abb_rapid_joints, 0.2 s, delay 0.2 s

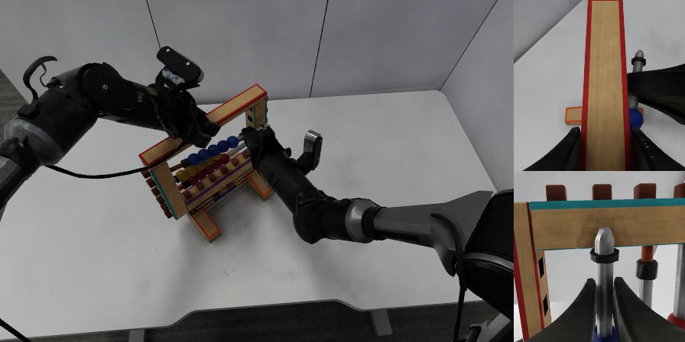R joints 47 107 -51 27 -48 72, 396 6 212, 89 45 -10, -9 -5 -99, 10. L joints -17 94 -84 -26 50 42, 384 83 269, 40 -52 -75, -79 -61 0, 31. Camera -3 8 704, 54 -2 -84, -5 -100 -1
T_ROB_R: MoveAbsJ [47.2,107.4,-51.4,27.1,-47.7,71.6], vmax, fine, tool0;
T_ROB_R: g_MoveTo 10.2;
T_ROB_L: MoveAbsJ [-17.4,94.5,-84.2,-25.7,50.2,42.4], vmax, fine, tool0;
T_ROB_L: g_MoveTo 31.3;

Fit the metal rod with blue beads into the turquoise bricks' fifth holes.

T_ROB_R: MoveAbsJ [49.3,108.2,-52.6,30.6,-47.5,69.0], vmax, fine, tool0;
T_ROB_R: g_MoveTo 0.0;
T_ROB_L: MoveAbsJ [-17.4,94.7,-84.4,-25.1,50.9,42.1], vmax, fine, tool0;
T_ROB_L: g_MoveTo 0.0;
